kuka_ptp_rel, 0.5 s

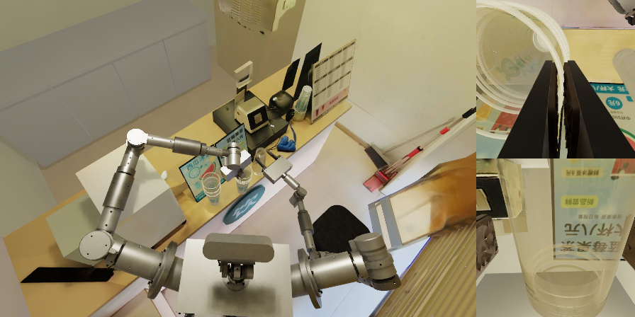R joints 116 -115 -65 -51 104 48 60, 626 -124 168, 71 70 1, -70 71 0, 78. L joints -9 80 -1 -83 -96 65 50, 452 12 243, 8 -7 -99, -69 72 -10, 3. Camera -117 7 1362, 51 1 -86, 5 -100 2

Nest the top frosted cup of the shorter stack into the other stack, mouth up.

R: PTP_REL {A1 -2.49, A2 0.29, A3 -0.59, A4 -3.03, A5 -0.46, A6 0.85, A7 1.76}
R: GRIP(77.6)
L: PTP_REL {A1 -1.91, A2 -1.28, A3 -1.73, A4 -0.41, A5 -1.92, A6 2.42, A7 0.57}
L: GRIP(1.3)
